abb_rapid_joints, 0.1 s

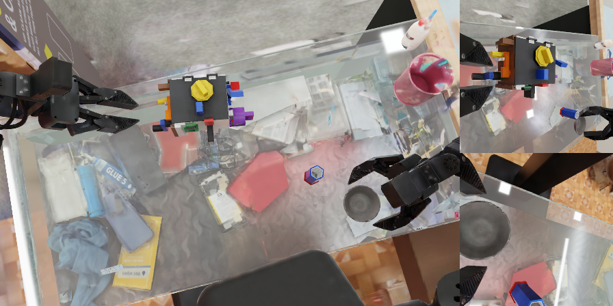R joints -57 -106 88 -136 -17 -1 53, 187 -263 16, -13 49 -87, 97 25 0, 91. L joints -78 63 -79 -97 43 14 -69, 449 148 136, -11 -73 -68, -99 16 0, 26. Camera 167 23 961, 20 -5 -98, -24 -97 0
T_ROB_R: MoveAbsJ [-56.8,-105.7,87.9,-135.7,-17.1,-0.7,53.3], vmax, fine, tool0;
T_ROB_R: g_MoveTo 90.5;
T_ROB_L: MoveAbsJ [-78.3,62.7,-78.6,-97.2,42.6,14.4,-69.3], vmax, fine, tool0;
T_ROB_L: g_MoveTo 25.6;

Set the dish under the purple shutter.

T_ROB_R: g_MoveTo 86.4;
T_ROB_L: g_MoveTo 25.5;
